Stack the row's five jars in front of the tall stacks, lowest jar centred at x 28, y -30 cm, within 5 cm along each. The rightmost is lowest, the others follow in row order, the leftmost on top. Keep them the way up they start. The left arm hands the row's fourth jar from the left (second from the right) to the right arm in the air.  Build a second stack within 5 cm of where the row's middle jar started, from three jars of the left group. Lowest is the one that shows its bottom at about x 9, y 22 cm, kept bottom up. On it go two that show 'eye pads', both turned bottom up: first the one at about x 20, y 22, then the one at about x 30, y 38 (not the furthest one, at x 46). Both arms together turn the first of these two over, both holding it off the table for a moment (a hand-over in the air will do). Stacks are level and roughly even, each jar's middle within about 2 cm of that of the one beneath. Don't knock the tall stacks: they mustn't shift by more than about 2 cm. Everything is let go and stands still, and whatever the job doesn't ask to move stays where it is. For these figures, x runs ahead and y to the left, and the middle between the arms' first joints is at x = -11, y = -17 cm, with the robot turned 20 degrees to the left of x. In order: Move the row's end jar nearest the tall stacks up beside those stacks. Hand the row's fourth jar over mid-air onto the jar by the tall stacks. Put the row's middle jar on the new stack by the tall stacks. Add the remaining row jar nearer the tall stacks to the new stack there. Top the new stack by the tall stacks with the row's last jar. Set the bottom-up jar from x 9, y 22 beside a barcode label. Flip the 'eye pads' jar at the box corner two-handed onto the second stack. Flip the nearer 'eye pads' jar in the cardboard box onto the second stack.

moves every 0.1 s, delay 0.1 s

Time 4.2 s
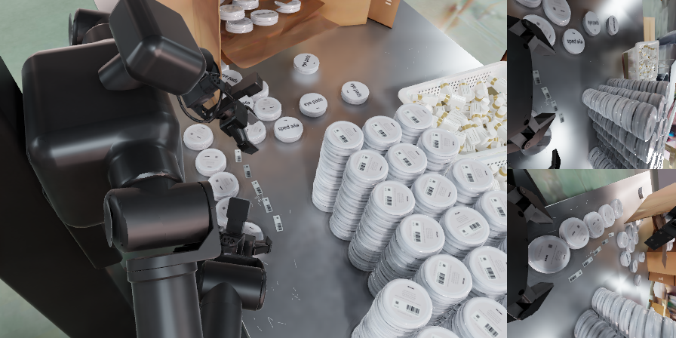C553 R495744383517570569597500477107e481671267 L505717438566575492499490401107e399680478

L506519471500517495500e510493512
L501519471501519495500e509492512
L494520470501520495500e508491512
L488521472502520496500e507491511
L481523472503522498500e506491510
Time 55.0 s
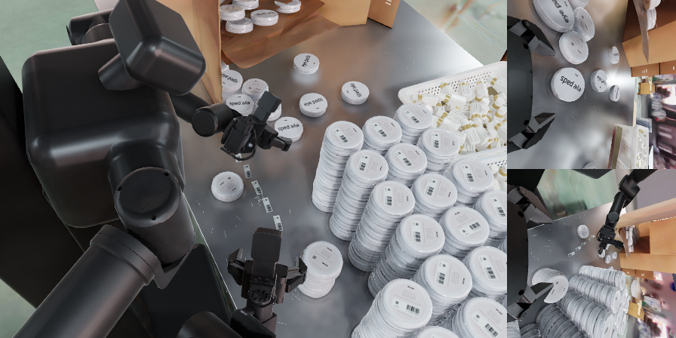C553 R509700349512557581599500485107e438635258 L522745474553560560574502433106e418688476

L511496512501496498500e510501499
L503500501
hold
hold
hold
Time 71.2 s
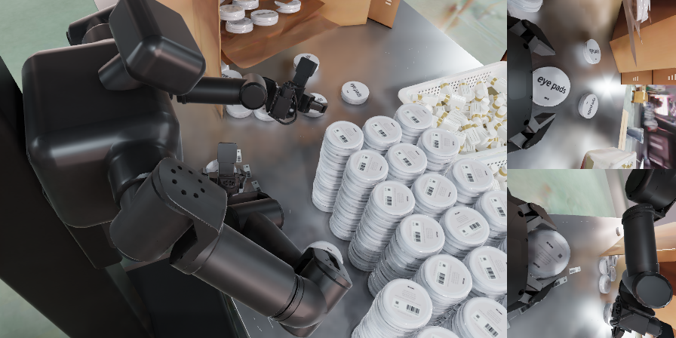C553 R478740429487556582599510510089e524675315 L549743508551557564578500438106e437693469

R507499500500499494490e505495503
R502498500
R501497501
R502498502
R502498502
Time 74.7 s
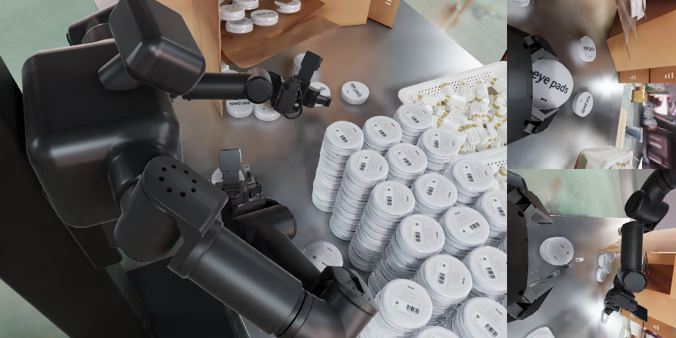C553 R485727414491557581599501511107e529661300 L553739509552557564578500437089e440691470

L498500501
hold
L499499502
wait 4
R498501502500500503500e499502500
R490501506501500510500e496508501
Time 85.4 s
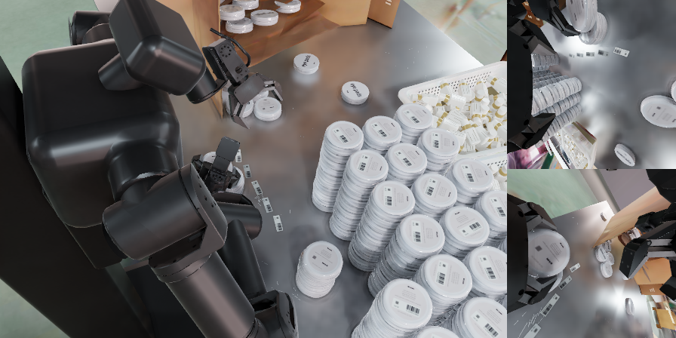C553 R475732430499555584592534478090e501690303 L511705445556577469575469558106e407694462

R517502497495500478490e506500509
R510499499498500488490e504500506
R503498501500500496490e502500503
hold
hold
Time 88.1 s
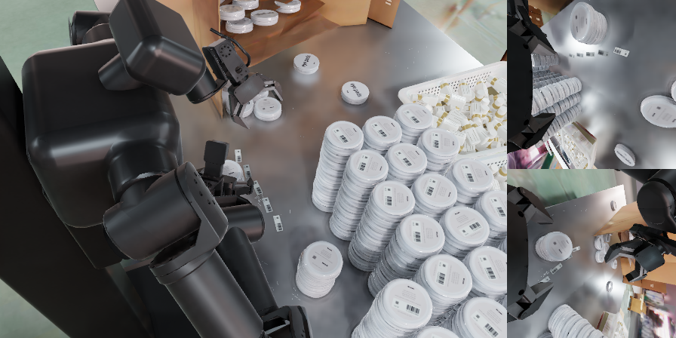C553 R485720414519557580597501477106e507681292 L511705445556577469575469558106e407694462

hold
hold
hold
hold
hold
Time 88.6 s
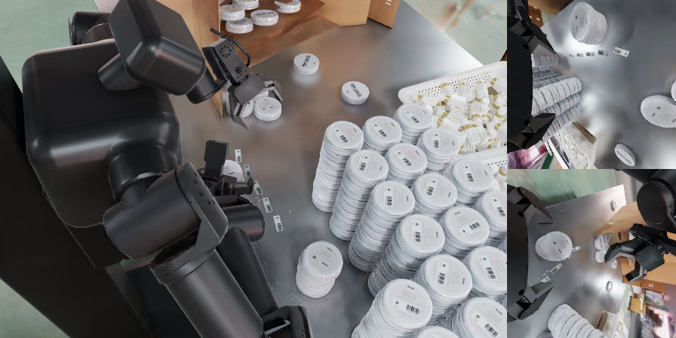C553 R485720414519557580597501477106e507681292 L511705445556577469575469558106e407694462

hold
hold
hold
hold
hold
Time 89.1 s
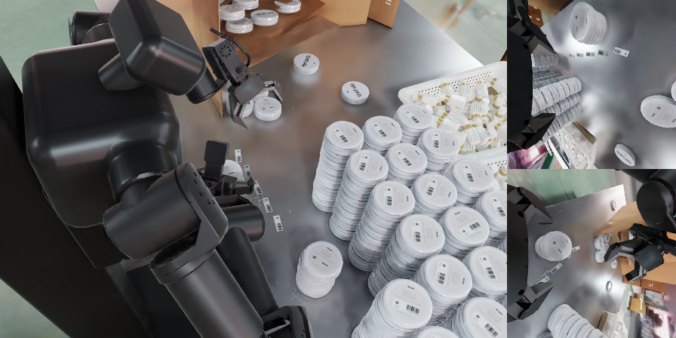C553 R485720414519557580597501477106e507680292 L511705445556577469575469558106e407694462

done
